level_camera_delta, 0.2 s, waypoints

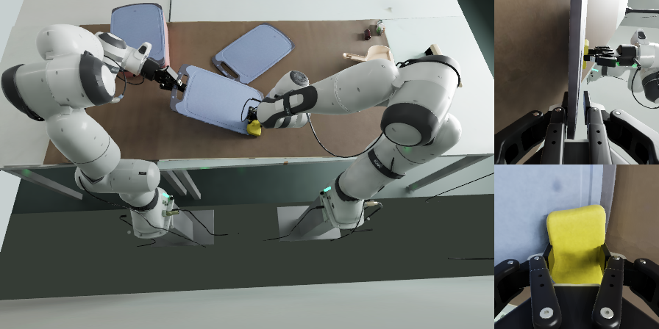R 45 1013 582, -38 92 5, 92 39 -11, 51. L -256 904 687, 86 42 -29, 42 -90 -5, 20. Camera 1041, 1 93 36, 100 -1 0

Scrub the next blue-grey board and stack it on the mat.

R504513497500499498460 L511500496501500503499
